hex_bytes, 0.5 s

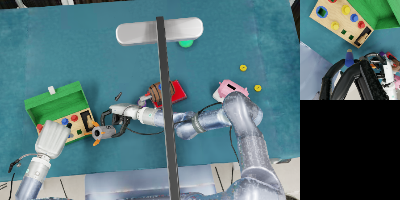R -144 1260 360, -65 35 -67, -68 13 72, 44, tips -12 90 124, -24 127 146, -25 78 85, -39 80 71, -56 81 63. L -281 1179 324, 34 92 22, 43 -36 83, 17, tips 29 95 117, 53 114 139, 40 78 77, 54 79 64, 69 81 54. Camera 1331, 0 94 35, 100 0 0

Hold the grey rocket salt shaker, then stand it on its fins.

7FD8027FC800800800FFF800800800800800800800800800800800800800800800AA56C0898ABD95B84DFFF800800800800800800800800800800800800800800800
